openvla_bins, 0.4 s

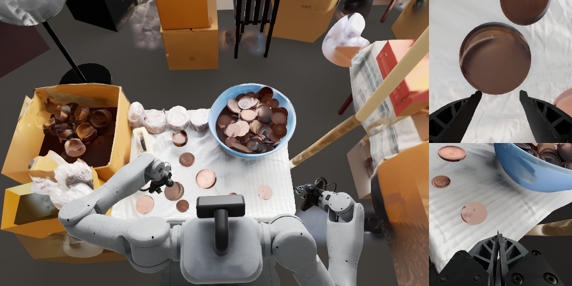R 358 202 1164, -42 -11 90, 60 -78 19, 0. L -240 212 1290, 8 47 88, -52 77 -37, 56. Camera 1264, -2 -46 -89

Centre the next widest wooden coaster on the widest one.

111 131 135 125 130 105 0 126 130 127 124 125 107 172
